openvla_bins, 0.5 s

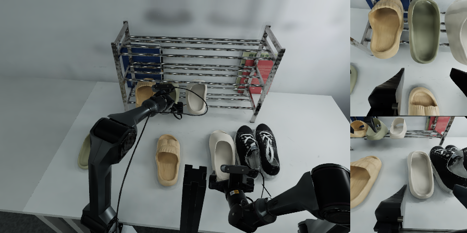R 197 216 795, 8 -27 96, 100 6 -7, 100. L -42 -29 966, 1 12 99, 100 1 -1, 99. Camera 806, 0 -70 -72

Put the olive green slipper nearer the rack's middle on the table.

128 128 128 128 128 128 255 129 128 128 128 128 128 255
